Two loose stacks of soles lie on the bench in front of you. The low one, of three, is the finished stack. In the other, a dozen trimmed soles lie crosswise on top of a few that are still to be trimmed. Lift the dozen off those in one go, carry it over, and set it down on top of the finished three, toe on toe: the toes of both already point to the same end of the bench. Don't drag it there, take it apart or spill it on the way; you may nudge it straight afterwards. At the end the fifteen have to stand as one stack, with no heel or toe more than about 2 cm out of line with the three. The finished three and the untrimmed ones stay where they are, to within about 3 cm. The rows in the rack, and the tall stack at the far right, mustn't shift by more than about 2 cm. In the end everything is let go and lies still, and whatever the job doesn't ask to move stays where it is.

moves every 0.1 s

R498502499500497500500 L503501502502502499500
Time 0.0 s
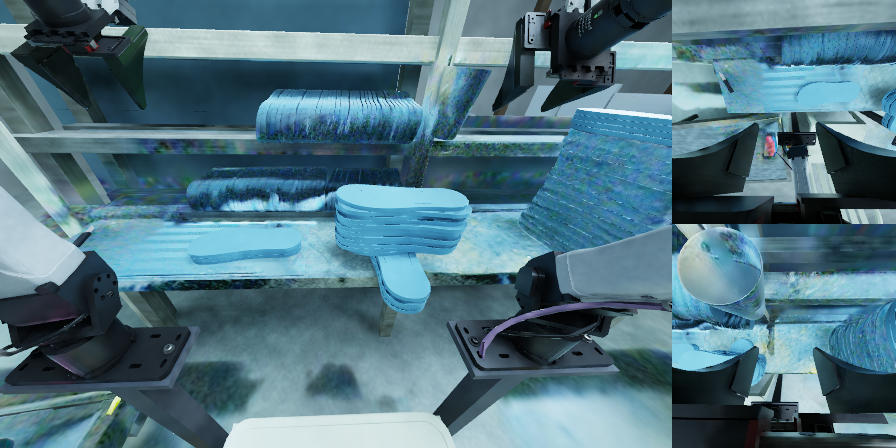C534 R584509364497554584600501503087 L405512356497589546600501504087

R497504497500494499500 L506502504503503499500
R495511494499488499500 L516507504506507498500
R494517490498484499500 L524508504509511496500
R494524484496478498500 L538511502513517494500
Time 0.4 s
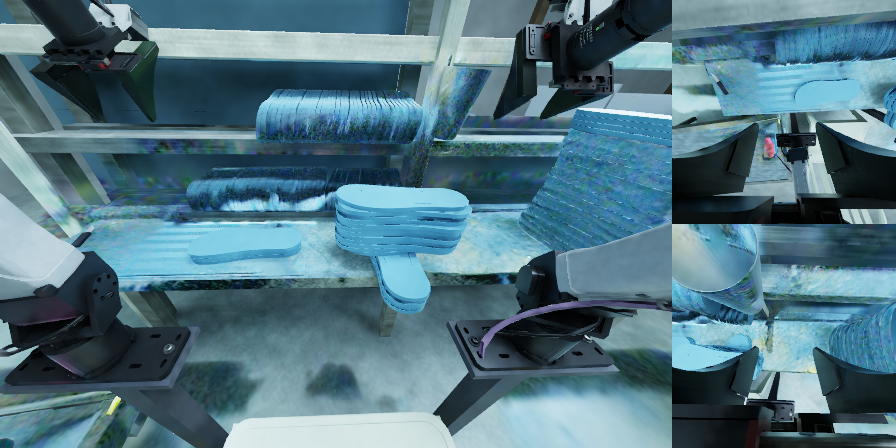C534 R585513362493557582600500509087 L409517356501589546600499499087

R492528479496473497500 L545512504516520493500
R491534474494469495500 L556519504518526492500
R490540471493466495500 L563522505519529490500
R489544471492464494500 L568525505520531489500
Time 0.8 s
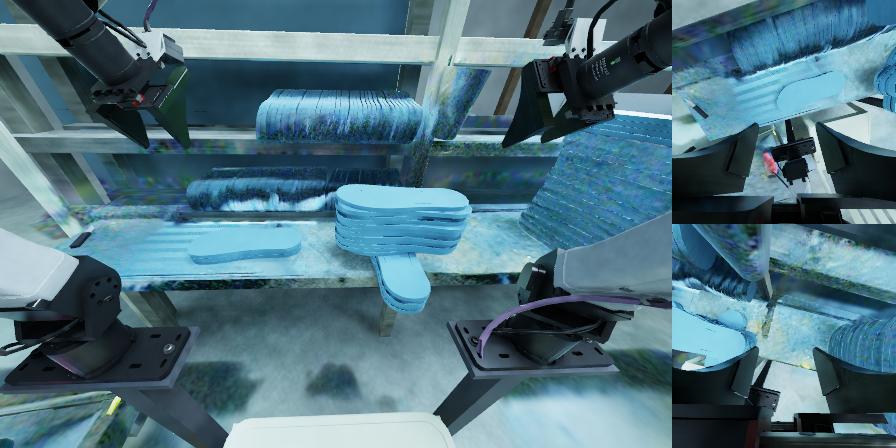C534 R588524355479564574595496531087 L425528353519584551597493475087

R490548472491464494500 L571524506522531488500
R488549473492465495500 L572523506523532487500
R488548474493466495500 L573521506523532487500
R486546476496468497500 L574519507524532486500
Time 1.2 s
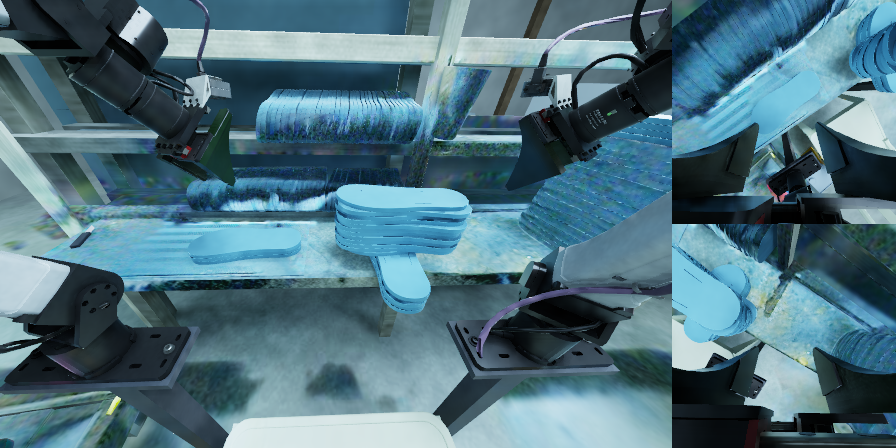C534 R588540348465574557581494558087 L446544349544574550583488445087

R484544479497469499500 L576518506524532485500
R481544482499471503500 L576517505524532484500
R478543485501472506500 L577514505525533483500
R474542488502476511500 L576514504524532483500
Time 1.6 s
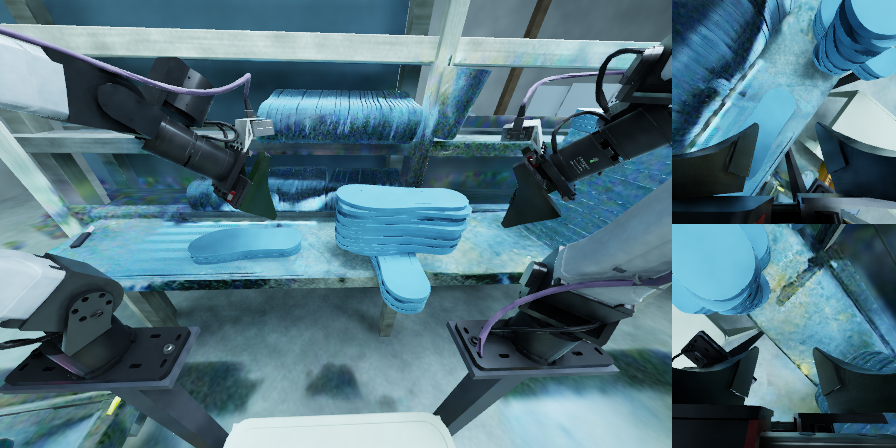C534 R585556342452577542562497578087 L468558346566563541560489421087

R472540491504478515500 L574517501523532483500
R472534497505483518500 L567515499520529485500
R473529501505487520500 L560511499519527485500
R476521503505491520500 L550505500516522487500
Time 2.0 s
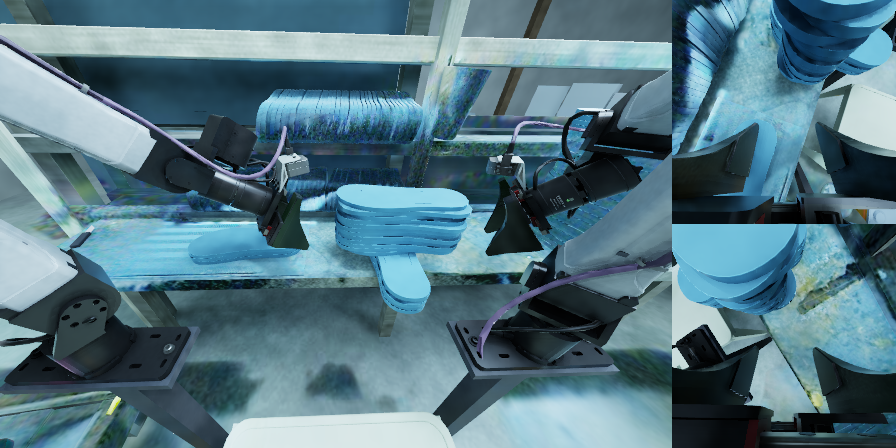C534 R579570339435569530548507588087 L485571344580554527536492407087

R477516503503494520500 L542504499513519488500
R480508501502497517500 L530500498510514491500
R483503500501499515500 L521500496507511493500
R486497499501501512500 L514495497506508495500
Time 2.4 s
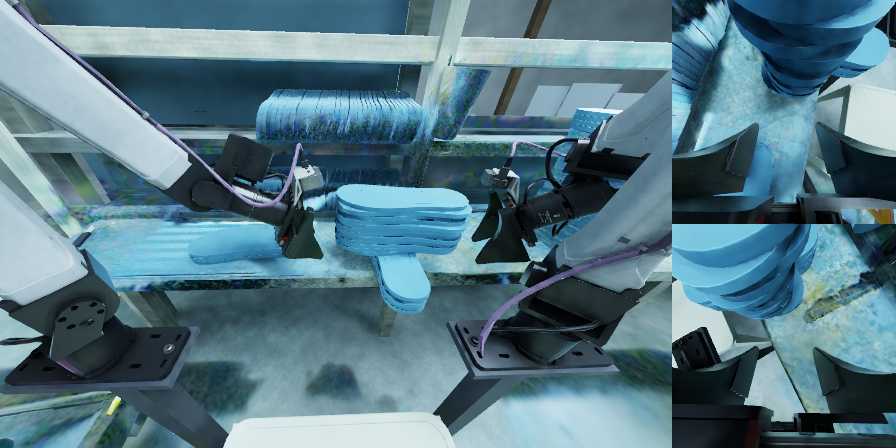C534 R576575340426562527542511590087 L492575343584549521527495404087

R487495498500501510500 L510494497505507495500
R488494498500502509500 L508494497504506496500
R488494497499502509500 L507495496503505497500
R488494497499502509500 L506496496502505497500
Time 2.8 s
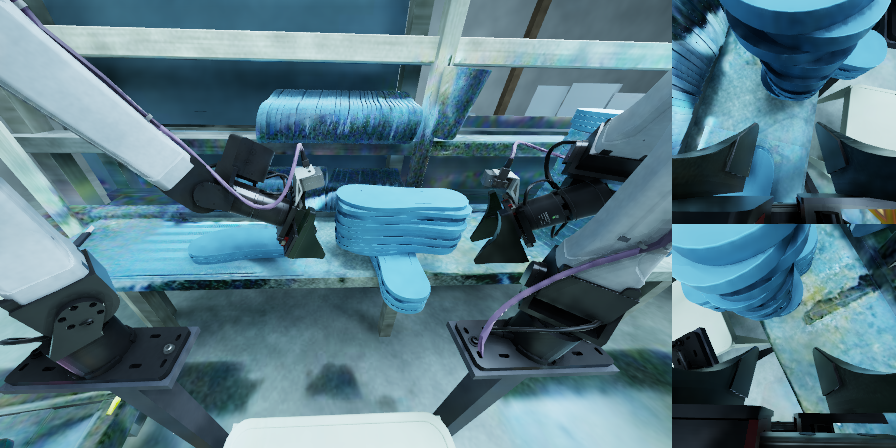C534 R575576340426561528542510590087 L493575343585548520525497403087

R489493496498502509500 L505496496502505497500
R490494496498502508500 L504497497502504498500
R492495495497502506500 L503498497502503499500
R493496495498501504500 L501500498
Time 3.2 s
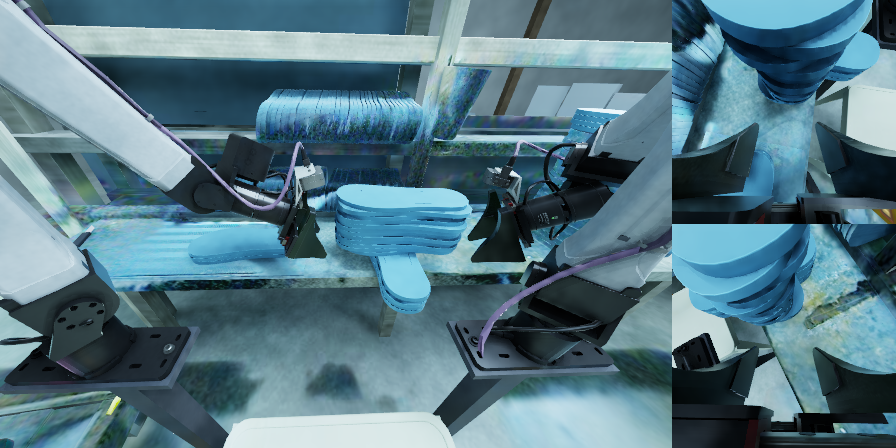C534 R573575340423557529542512590087 L495574343587546518522498402087

R496497496498500503500
R498498498
hold
hold
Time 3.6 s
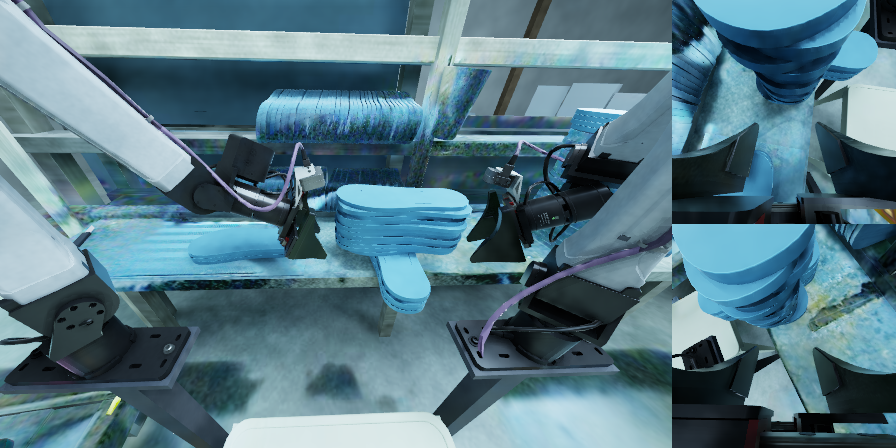C534 R572574339421555528542515589087 L495574342587545518521499402087

R502500501
R502500501
R502500501
R502500501
R502500501
R502500501
R502500501
R502500501
R501500501
hold
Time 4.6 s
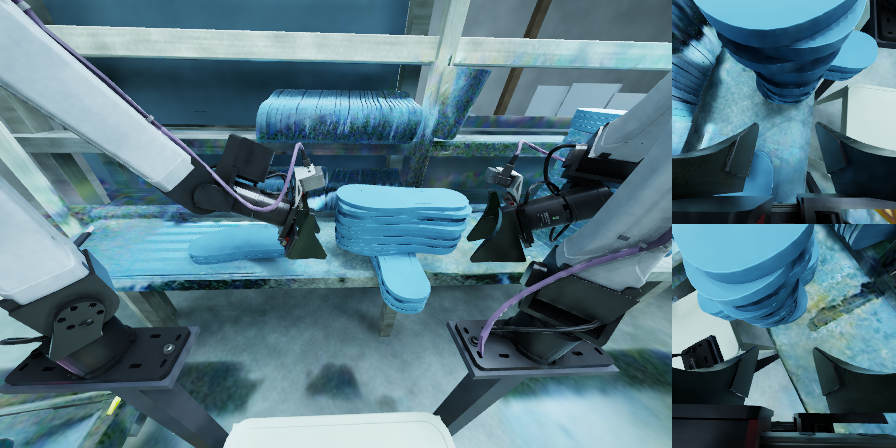C534 R572574339421555528542515589087 L495574342587545518521499402087

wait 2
R498501503502499499500 L504500502500499499500
R494502505504498499500 L509500504
R486504507508497500500 L517501506
R479506508512496500500 L525499509501498498500
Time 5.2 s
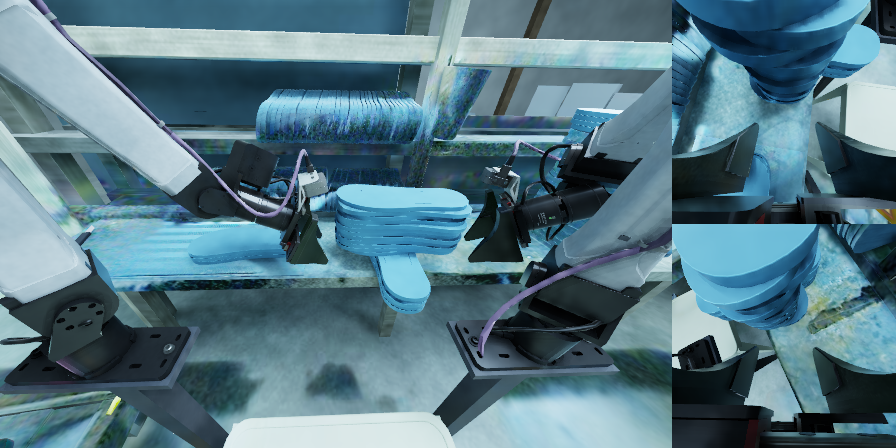C534 R571575340421555527539512591087 L496577341587548515519496402087

R472505507514495502500 L530494514502496498500
R470502509515494504500 L534488519504495497500
R473499512514493507500 L531485520505495496500
R477498512512493509500 L528486518504495497500
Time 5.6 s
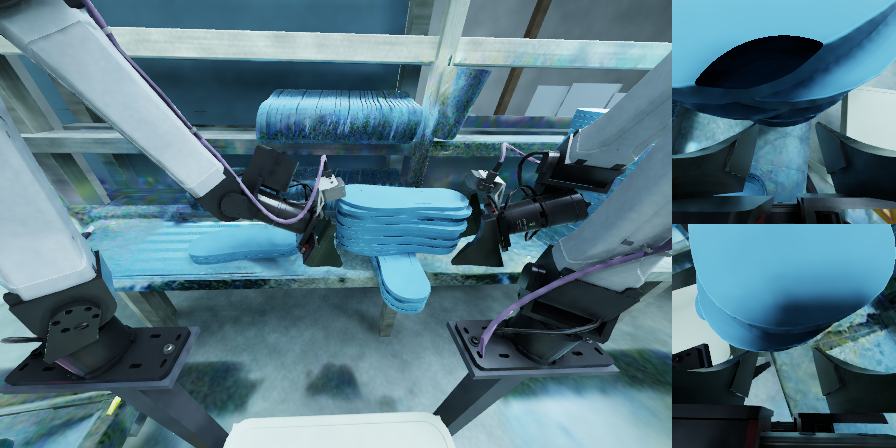C534 R563576340417550525531505595087 L503579342586548515518497402087

R483498510508495509500 L521487514503495497500
R488500508505496508500 L518486512503496497500
R493499508505498505500 L513487512503496497500
R496498508505499503500 L511487512503496497500
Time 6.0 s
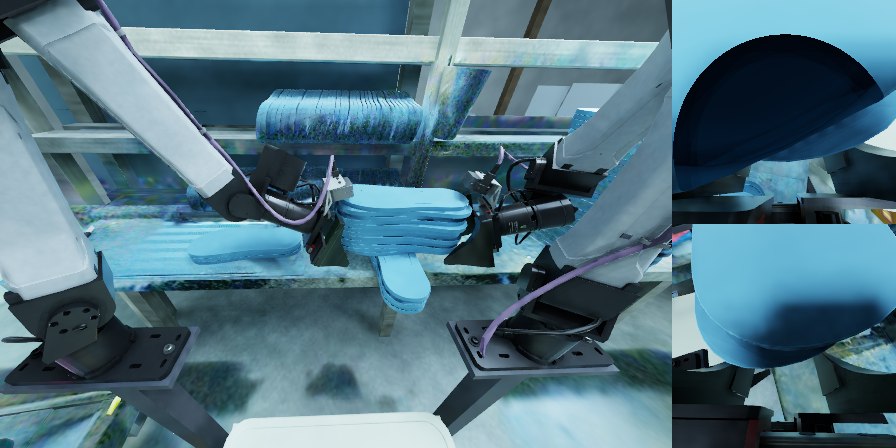C534 R559576342412543522527506596087 L506579342586548516519497402087

R497497507505499501500 L510487512503497497500
R498497506505499501500 L510487511503497497500
R498498506504500501500 L510487511502497497500
R498498505504500501500 L510487511502497497500
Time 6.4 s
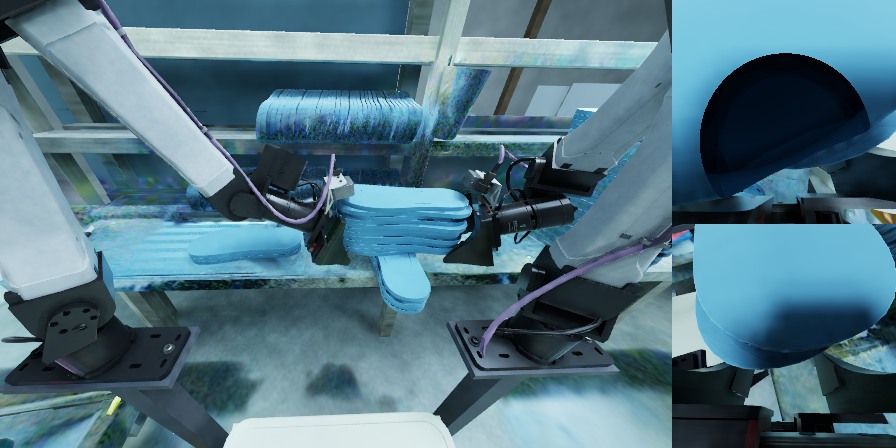C534 R559576342412542522526504596087 L507578343586548517520498402087

R498499504503500501500 L508489509502497497500
R499499503 L504494505
R500500502 L502497502
L502497501
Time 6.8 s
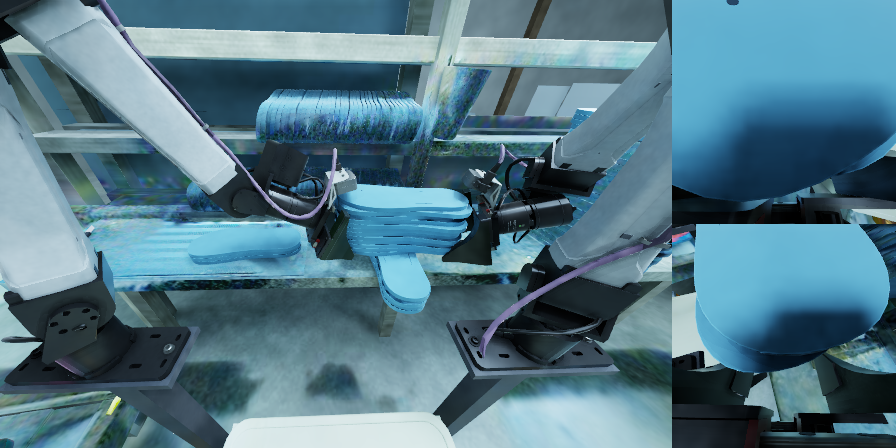C534 R558575343412541523526503596087 L508576345587546520523499403087

L501498501
hold
hold
hold
R498502501501501501482 L503498499501502499491
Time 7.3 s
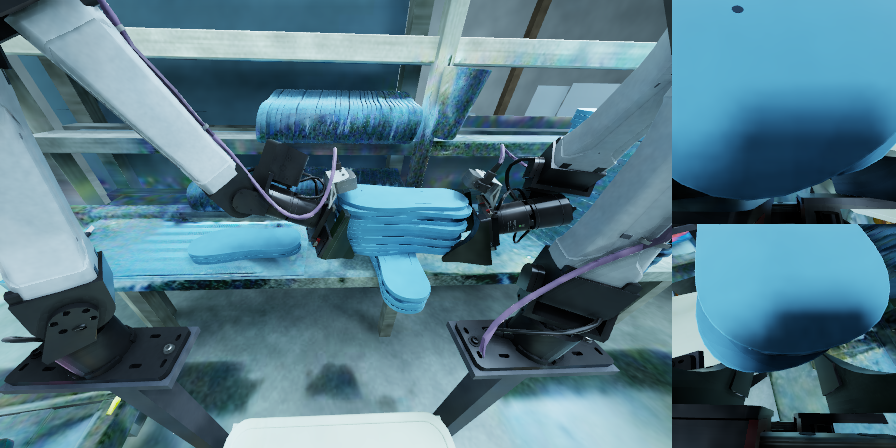C534 R558575343412541523526503596087 L509576345587546520523499403087

R496504500500501501482 L505497499501502498491
R494504497499501502489 L505497498501503497494
R491503490495501503500 L507495497501503497500
R490502489494502503518 L507495497501503497507
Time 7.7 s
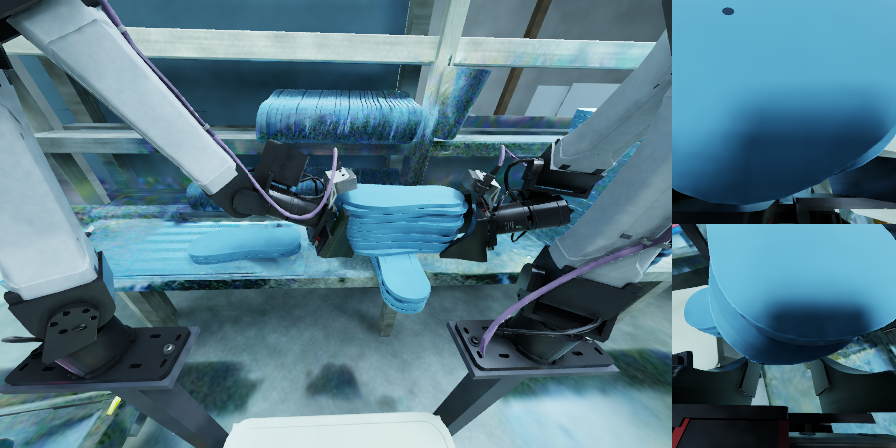C534 R558576345412541525527498596073 L509576346586546521524499403081

R488501490494502503517 L507495498501503497507
R487499492495501502511 L507495497501503497505
R488498495496501501500 L506496497501503498500
R488498493495501502500 L506495496501503498500
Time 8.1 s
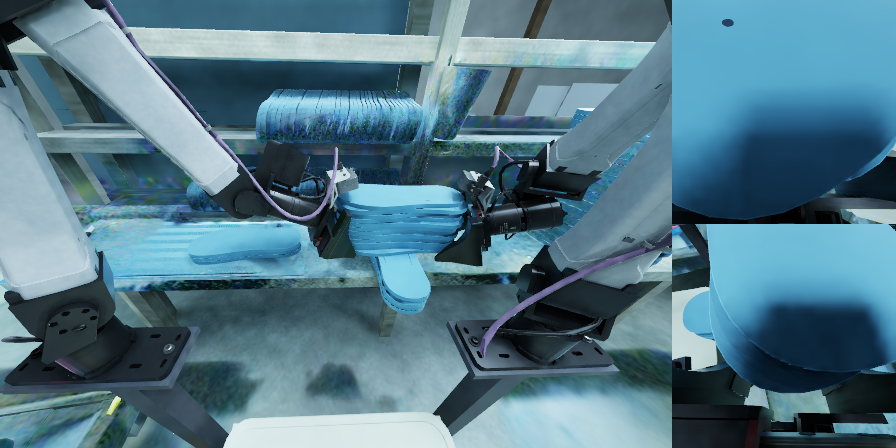C534 R556576345412540526526497596087 L509576346587545521523500403087

R489498491494501503500 L507494496501503497500
R491498489493501504483 L510490495502504496500
R491497487492501505483 L513487495502505494500
R490497485491501505488 L514484494503506493495
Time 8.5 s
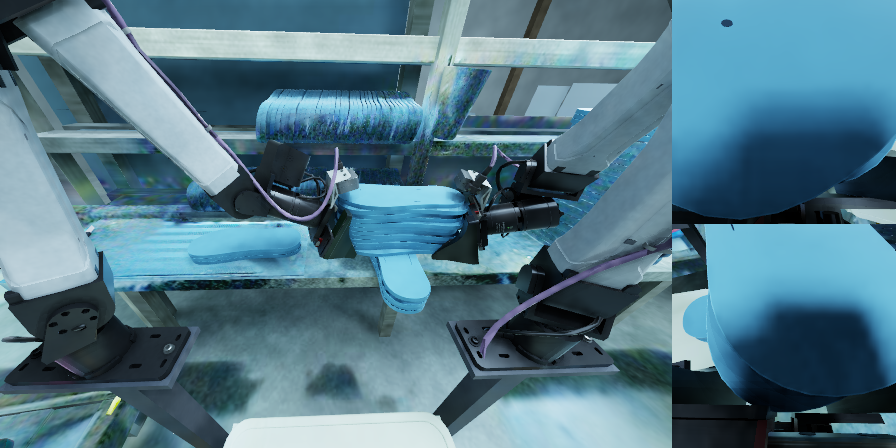C534 R555576345412539526526496596082 L510576346587545521523500403087

R489496484491501506489 L516481494503507492495
R489496484491501506489 L516481494503507492495
R489496484491501506490 L516481494503507492506
R489496485491501506490 L516481494503507492500
R489496485491501506490 L516481494503507492500
R489496485491501506490 L516481494503507492500
R489496485491501506490 L516481494503507492500
R489496485491501506490 L516481494503507492500
R489496485491501506490 L516481494503507492500
R487491484490501508490 L518471494504507491500
R485486484489501509490 L519461494505507490500
R486479488490502510490 L520452495507508488500
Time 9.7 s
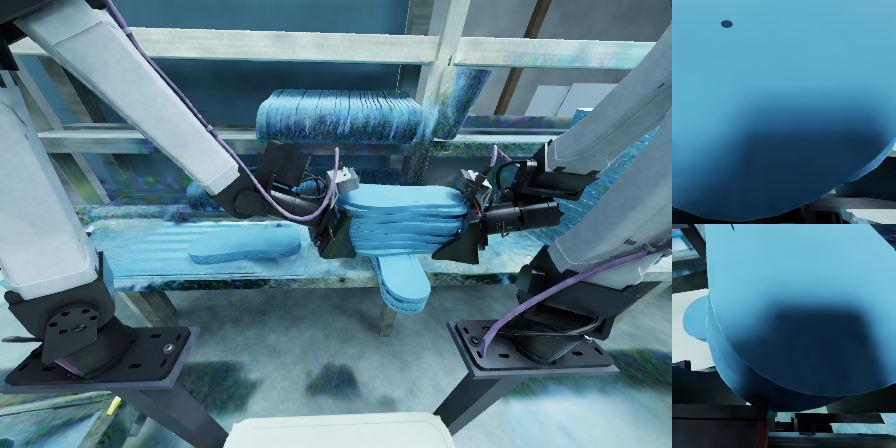C534 R554576345412539526526496596082 L510576346587545521524500403087

R486472492491502511490 L521444497508508487500
R485466494492502511490 L518439498509509486500
R483462496492502511490 L515435499509509486500
R481463496494501511490 L513434499510509485500
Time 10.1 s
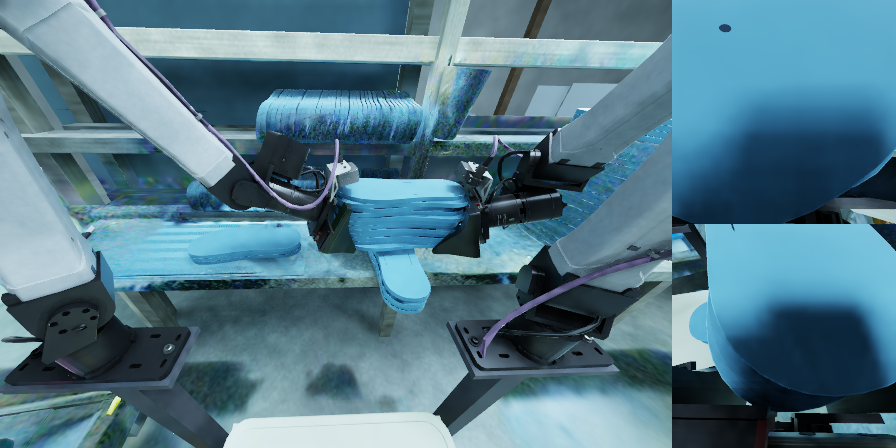C534 R554571346412540525526495597082 L509572346586546522524500403087

R479466496495501511490 L512435500510509485500
R482473495494501512490 L514441499510510485500
R484477495494501512490 L516445499510510485500
R486480495495501512490 L518448499510509485500
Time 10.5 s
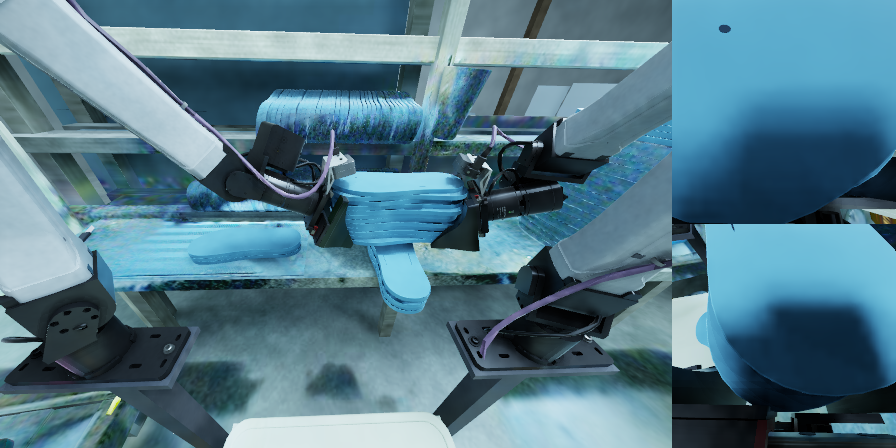C534 R552569346412541525526496597082 L507569346586546521524500403087

R486480495495501512490 L519449499510509485500
R486480495495501512490 L519449499510509485500
R487480495495501512490 L519449499510509485500
R487480495495501512490 L519449499510509485500
R487480495495501512490 L519449499510509485500
R486481495495501512490 L518450498510509486500
R486483494494501512490 L516452497510510486500
R482484494494501512490 L510457495508510487500
R478485494493501512490 L504462492508510488500
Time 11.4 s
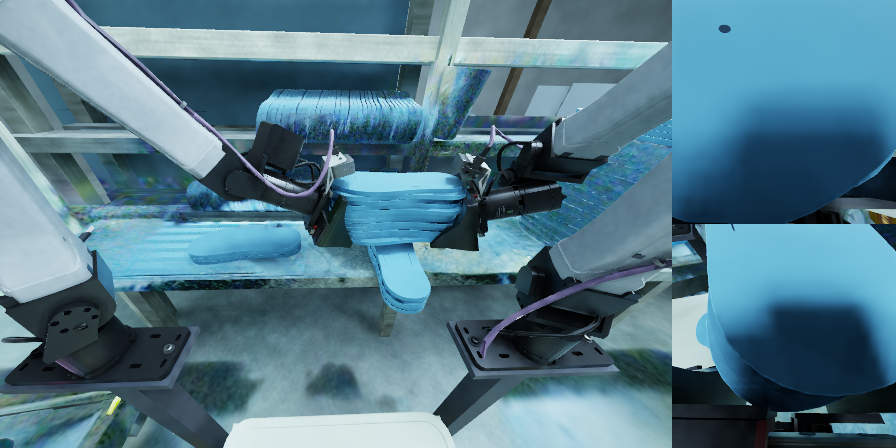C534 R552569346412541525526496597082 L507569346586546521524499403087

R474484495493501511490 L497463490507510489500
R471484496494501510490 L493465487507511490500
R468479500495500510490 L489463487507511490500
R467476503497499509490 L488462487507511490500
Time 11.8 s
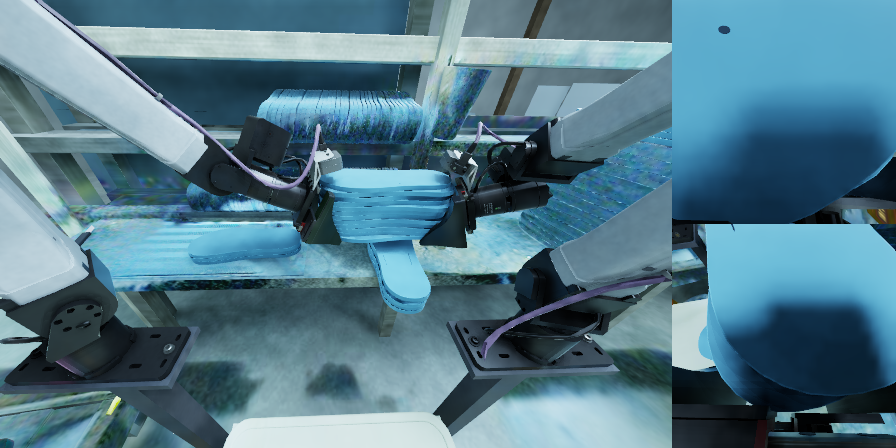C534 R545567347412540524525497597082 L500567347586547522525499403087

R465474507500499508490 L485464487507511490500
R463475508502499507490 L483468485506512490500
R458478510502499507490 L479474484506513490500
R455479514503500507490 L476478482505513491500
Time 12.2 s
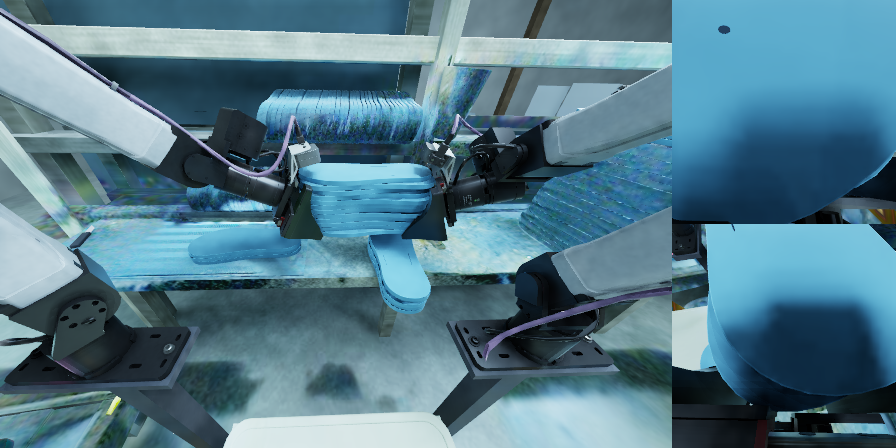C534 R535565348411540522523497597082 L490565347585547523527498404087

R447470520507500509490 L471481480505514491500
R440459527511500511490 L466483477504514491500
R432456528512500512490 L462486474503515490500
R427454527513499514490 L460489471501515490500
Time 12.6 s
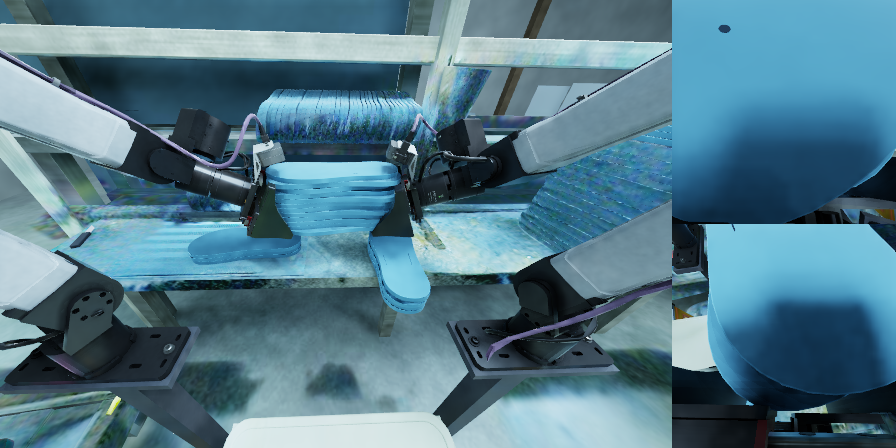C534 R519565350410541518519498598082 L474565347585547526530497405087

R425453527513499515490 L462486474502515488500
R423451527514499516490 L465482478503514487500
R427452525514499516490 L470482477502513485500
R430450523514499517490 L476480477502511484500
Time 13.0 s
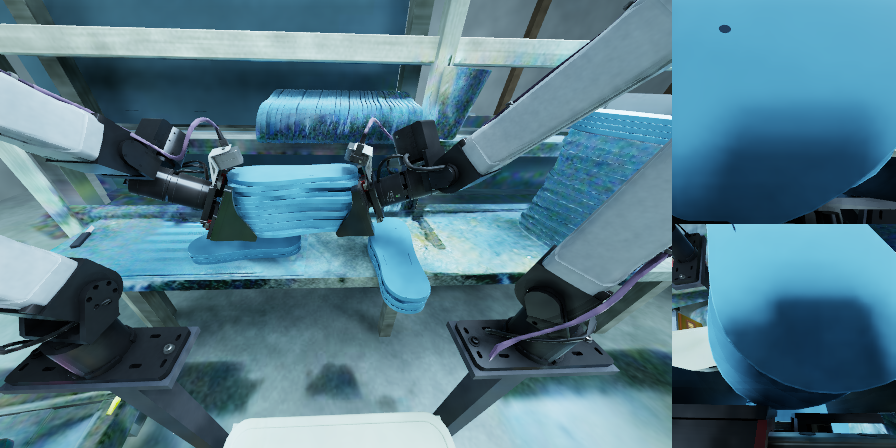C534 R501566351410541514516500599082 L456567347584547528534495406087

R435448523515499518490 L483477479502510482500
R438449522514499518490 L488476480501509481500
R440448521514499518490 L491475481500507479500
R440447520514499518490 L494473481500505478500
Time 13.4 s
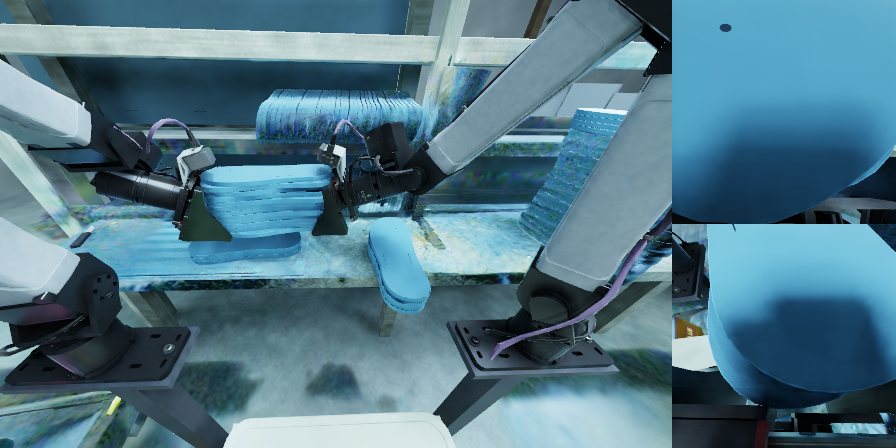C534 R488567353409540512513500599082 L443568347583546530536496407087

R441446519514499518490 L495472482500503478500
R441446518513499518490 L497472483499500478500
R443446517513499519490 L499472484498499478500
R444446516513499519490 L501473485497498478500
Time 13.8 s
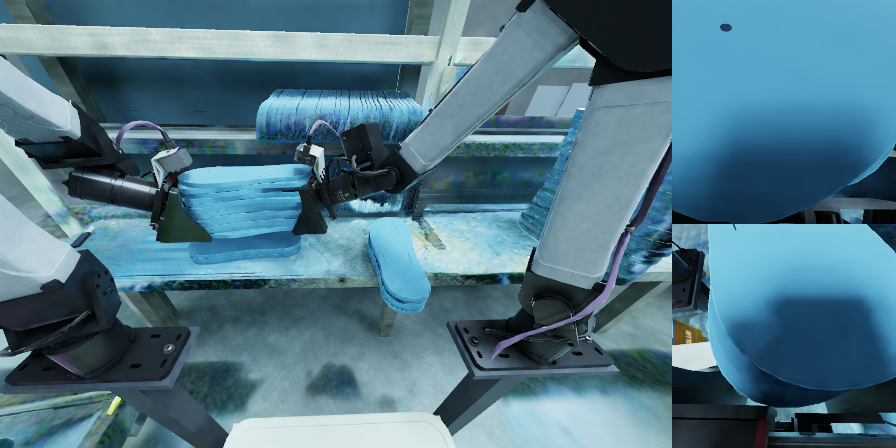C534 R477568354409540510511500599082 L433569348583546532538496408087

R448446515512500519490 L505473486496498478500
R451445514512500519490 L508474486495497479500
R457445513512500520490 L514473486495497479500
R460445512512500520490 L517473486494497479500
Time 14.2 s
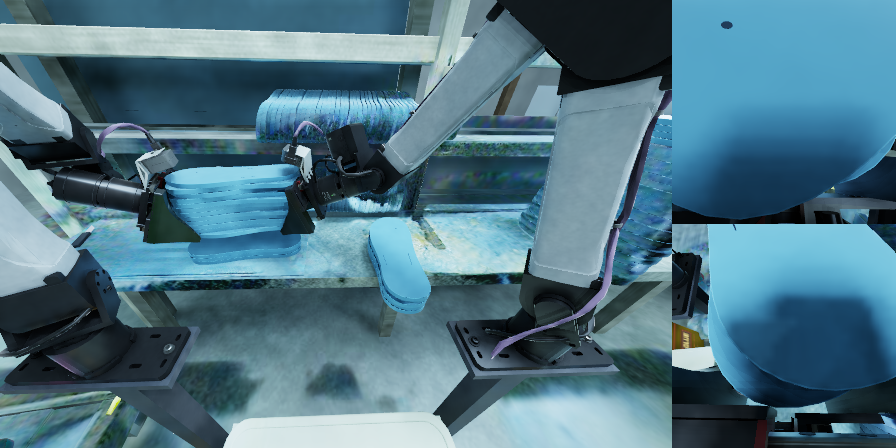C534 R472569355409540510510499600082 L427569348583545533539497408086

R465444511511500519490 L521473486493497479500
R467444510511500519490 L524473485493497479500
R469443510511500519490 L525473484493497479500
R469444510511500519490 L526473484493497479500
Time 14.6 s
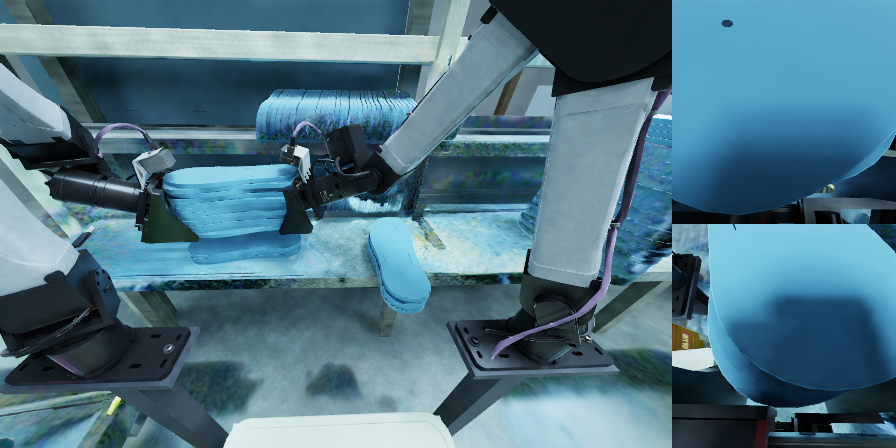C534 R471569355409539510510499600082 L426569349583544534539497408086

R469444510511500519490 L526473484493497479500
R469444510511500519490 L526473485493497479500
R469444510511500519490 L526473485493497479500
R469444510511500519490 L526473485493497479500
R470448510511500518490 L526477484493497480500
R471452510510501517490 L526480483494497480500
R473462509509501516490 L527487483494498481500
R476472507508501514490 L527493482495498481500
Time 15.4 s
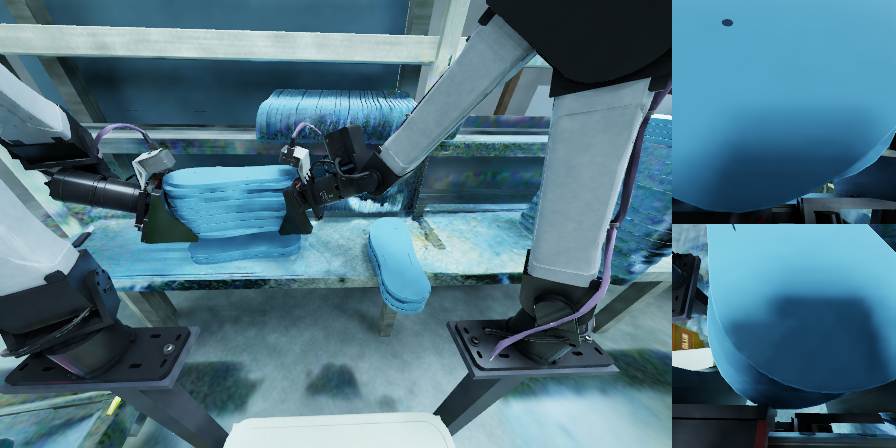C534 R471570355409540509510499600082 L426570349583545534539497408086

R477478507507501514490 L528499480495498482500
R477480508507502514490 L528501480496498482500
R477475508508502515490 L528498480495498482500
R476470509509502516490 L528495480494498481500
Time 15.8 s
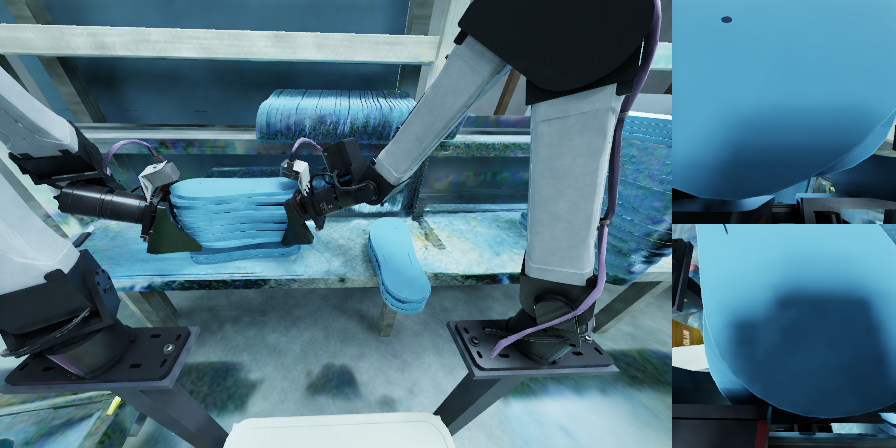C534 R471577355410543508510502600082 L427575348583545534539498408086

R476465510509502516490 L528490480494498481500
R476463510509502516490 L528487481493498481500
R476461510509502516490 L528485481494498481500
R476461510509502516490 L528485481493498481500
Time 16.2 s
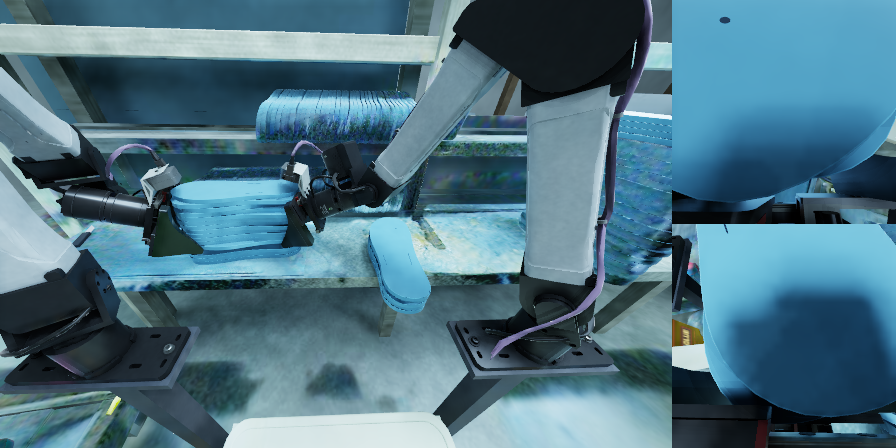C534 R471578354410543508510502600082 L427576348583545534539498408086

R476461510509502516490 L528484480493498481500
R476461510509502516490 L528484480493498481500
R476461510509502516490 L528484481493498481500
R476461510509502516490 L528484481493498481500
R476461510509502516490 L528484481493498481500
R476461510509502516490 L528484481493498481500
R479465512509503515490 L525486481494498482500
R482469515508505513490 L523487482494498484500
R485473517508506512490 L521488481494499486514
R488477519507508510490 L518488480494500488500
R490481519507508509490 L512488480494501493500
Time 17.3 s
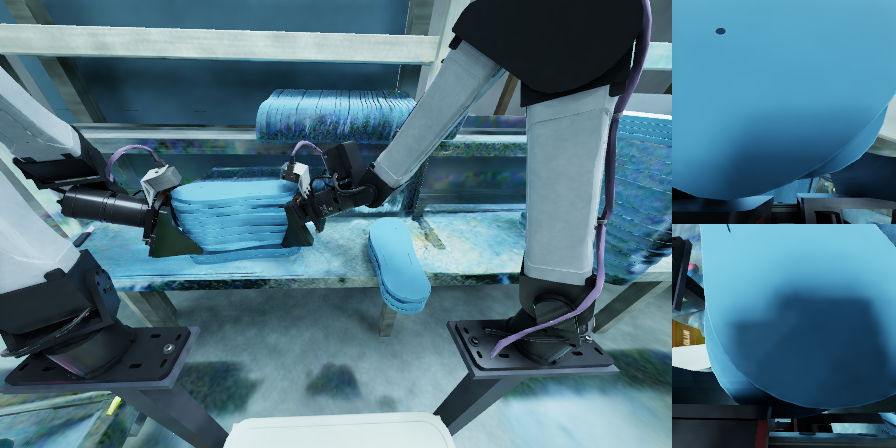C534 R471578354410543508510502599082 L426577348583545534538500407087

R493485520506509508490 L506488479493501497500
R496486519505509506514 L501487476490501500500
R500487517504509503507 L496487474488501503500
R506487516504509503505 L490485473487501505500
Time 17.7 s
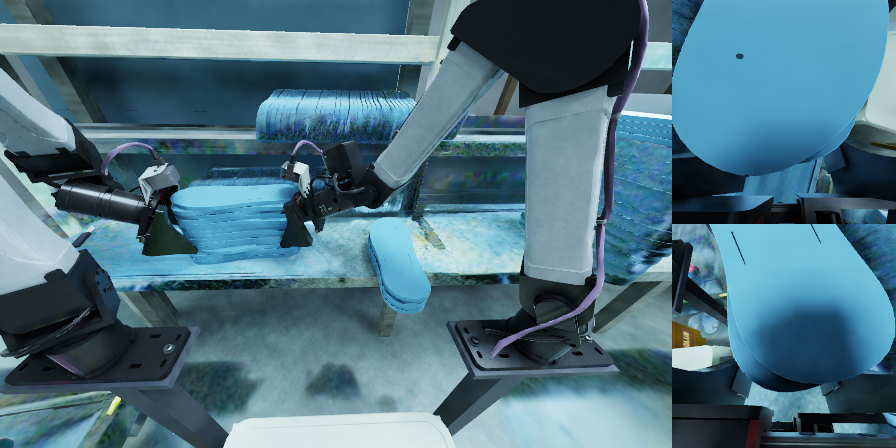C534 R471578355409542508510502599086 L424576348580550532536502407087

R512489516503508501500 L487484471486501506500
R517490511503507500500 L486481470486501507500
R520489508503505500500 L486479470486501507500
R524485505503504500500 L488477471488500506500
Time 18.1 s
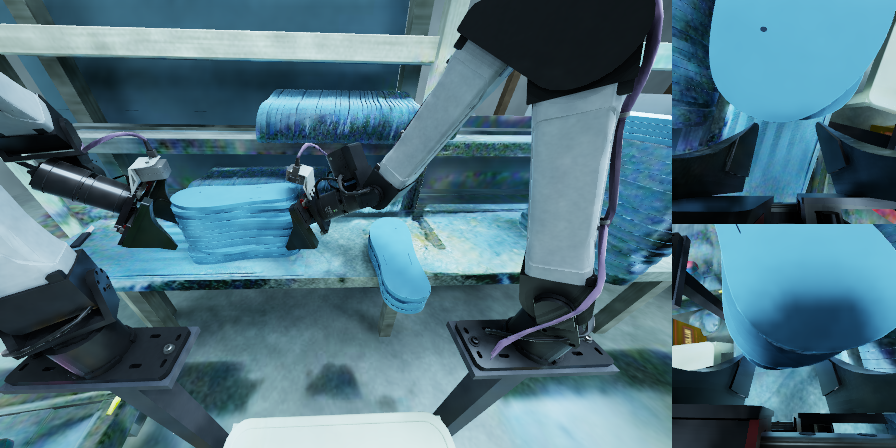C534 R474579354411544509511503599087 L415573347572562531536504407087

R525482502502502500500 L490477473488500505500
R527478501 L496481474490499502500
R527476499502501501500 L501483476491499499500
R525476500 L507488476491499496500
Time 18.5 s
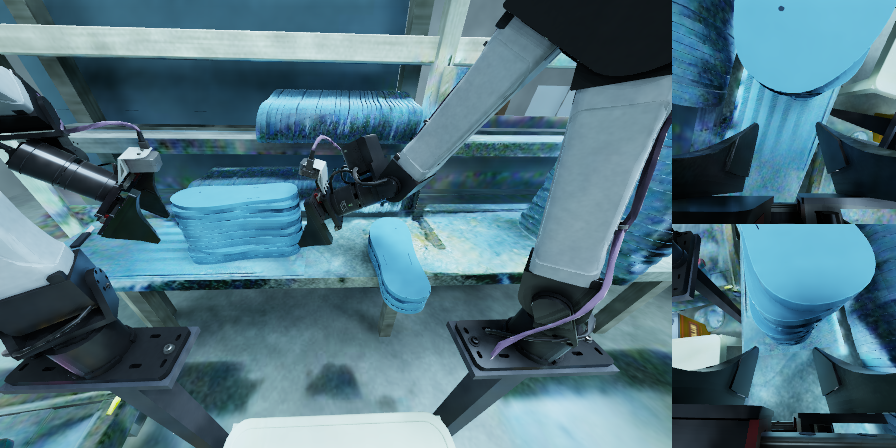C534 R481575352411545507510504599087 L407569347564571531537507407087

R523476500502501501500 L511490477492500494500
R517479503503501501500 L514491478492500493500
R514482504503502501500 L515491478492500493500
R509488505503503501500 L515491478493500493500
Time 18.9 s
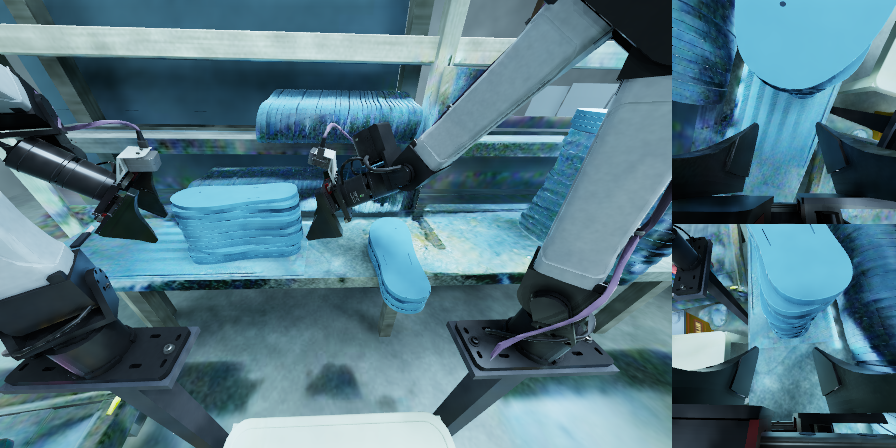C534 R486569351410543505508504600087 L407568347563572530537507407087

R507491505503503501500 L515491478493500492500
R506493506503504501500 L515491478492500492500
R506492507503504501500 L515492479493500493500
R505492508503504501500 L514493482493500493500
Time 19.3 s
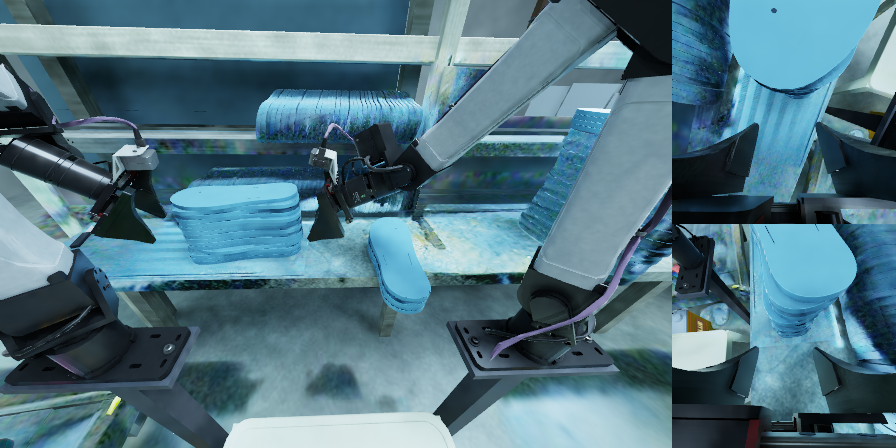C534 R487569350410544504507505600087 L407567345564571529536506407087

R505491509504504501500 L512495485494500494500
R504492508503504501500 L511498488494499494500
R502496506503503500500 L508499491496499495500
R501499505502503500500 L506499494497499497500
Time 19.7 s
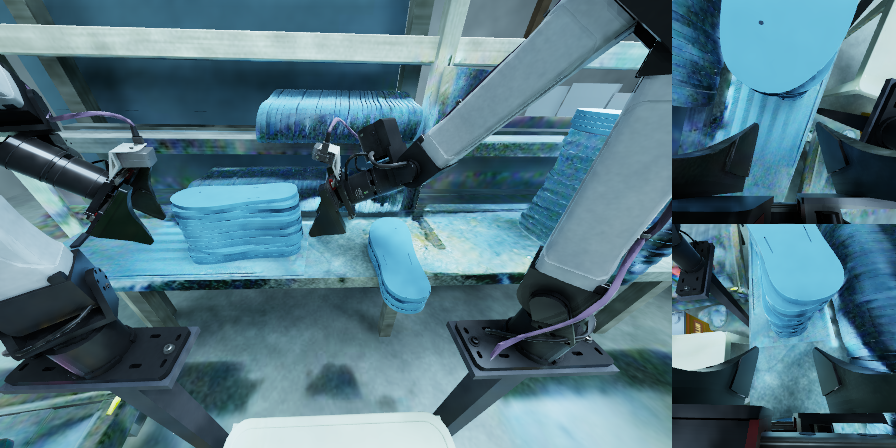C534 R488567351410542506508503600087 L409566342566570526537501407087

R501501505501503499500 L504500497498499498500
R501500504 L503501499
R500499504 L503501500
R499498503 L502501500
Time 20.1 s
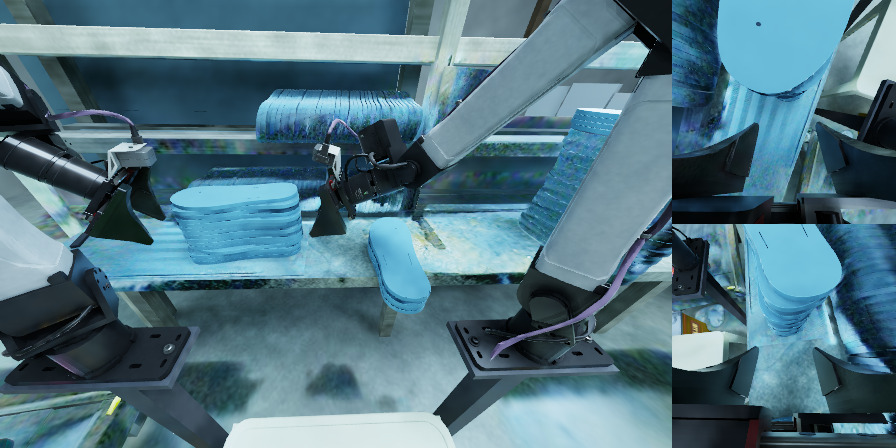C534 R488568352410543508510502599087 L410566342566570526537500407087

R499498502 L502501500
R499498501 L502501500
R499498501 L502501500
R499498501
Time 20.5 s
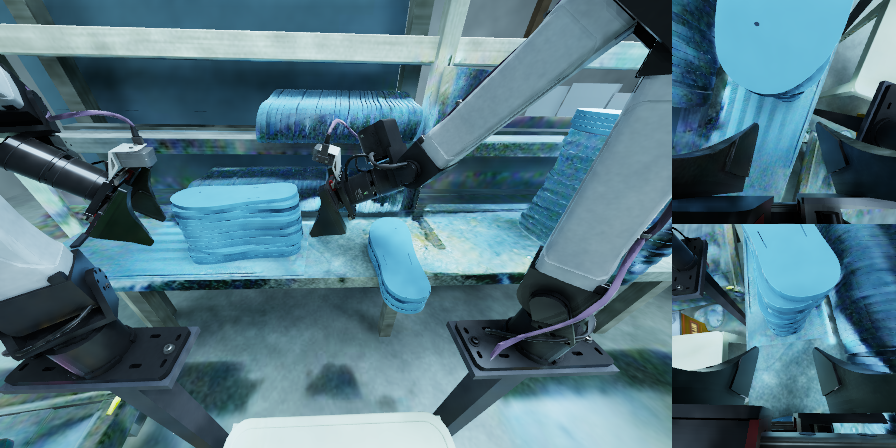C534 R488568352410543509511502599087 L410566341567570526537498407087

R499498501
R499498501
R499498501
R499498501
R499498501
R499498501
R498498500
R498498500
R498498500
R498498500
R498498500
R498498500
R499498500
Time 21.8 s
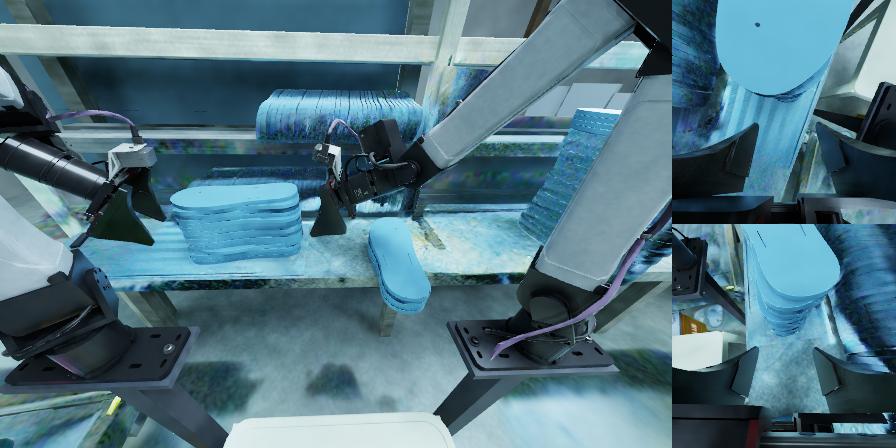C534 R488568352410543509511502599087 L410566341567570526538499407087

R499498501
R499498501
hold
hold
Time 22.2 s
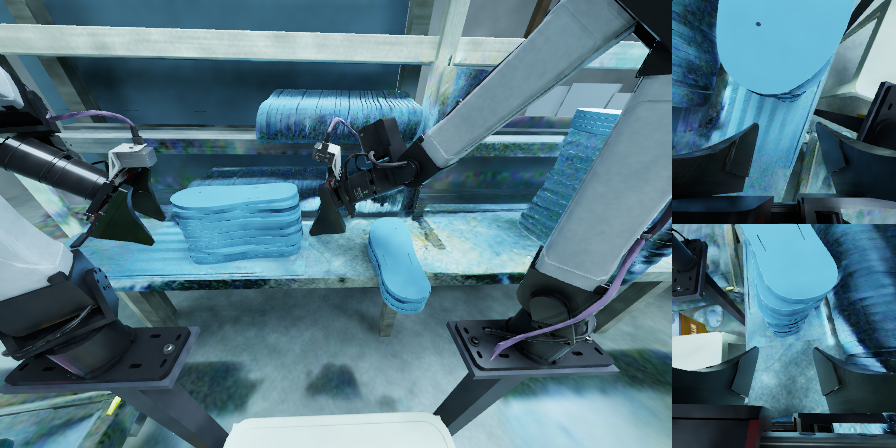C534 R488567353410543509511502599087 L410566342567570526538499407087

hold
hold
hold
hold
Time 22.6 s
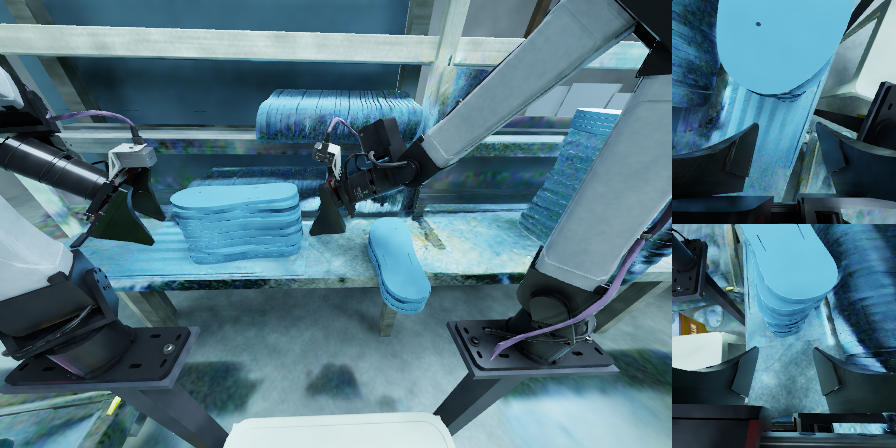C534 R488567353410543509511502599087 L410566342567570526538499407087

done
